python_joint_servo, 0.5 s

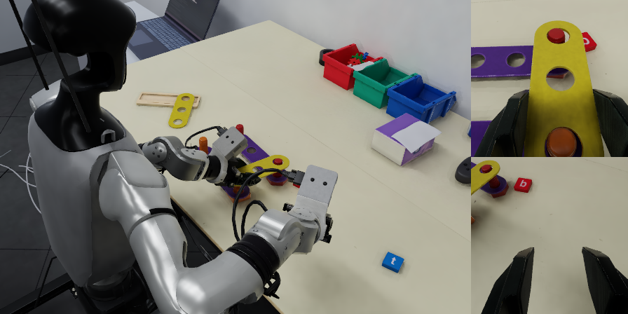R joints 21 -78 -26 -24 72 36 18, 273 -238 117, 71 40 -58, 47 -88 -4, 40. L joints -28 0 -40 -19 -48 49 70, 309 -25 55, 86 -11 -50, -13 -99 0, 51. Camera -188 -595 708, 49 61 -63, 78 -63 0
right.servo_j([0.363, -1.355, -0.455, -0.411, 1.263, 0.630, 0.320])
right.gripper.move(0.040)
left.servo_j([-0.485, 0.000, -0.696, -0.330, -0.845, 0.849, 1.218])
left.gripper.move(0.051)

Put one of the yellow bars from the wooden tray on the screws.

right.gripper.move(0.039)
left.servo_j([-0.477, 0.015, -0.696, -0.324, -0.839, 0.835, 1.202])
left.gripper.move(0.010)
